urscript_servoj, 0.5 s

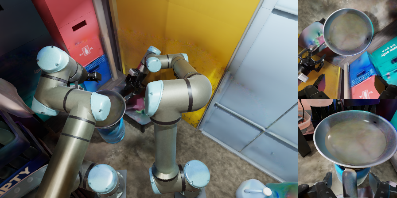R joints 94 -63 90 -92 -56 -308, 517 110 442, -38 55 -74, 82 57 -1, 70. L joints 72 -127 111 -103 -82 -15, 375 266 740, 49 -1 -87, 0 100 -1, 88. Camera -164 16 1366, 56 -3 -83, -5 -100 0
servoj([1.6336, -1.1061, 1.5722, -1.6033, -0.9754, -5.3805]) # right
rq_move(52) # right
servoj([1.2636, -2.2101, 1.9418, -1.8050, -1.4358, -0.2675]) # left
rq_move(0) # left

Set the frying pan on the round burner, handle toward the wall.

servoj([1.6430, -1.1564, 1.5142, -1.5435, -1.0220, -5.3434]) # right
rq_move(50) # right
